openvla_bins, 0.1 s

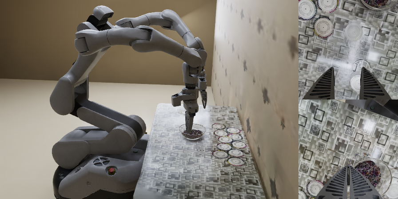R 208 163 1751, 1 94 34, -21 -33 92, 2. L 303 46 2083, 0 94 35, -99 5 -12, 79. Base. Camera 834, 0 -94 -34

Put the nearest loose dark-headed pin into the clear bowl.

130 127 132 128 128 128 0 128 128 128 128 128 128 170 128 128 128
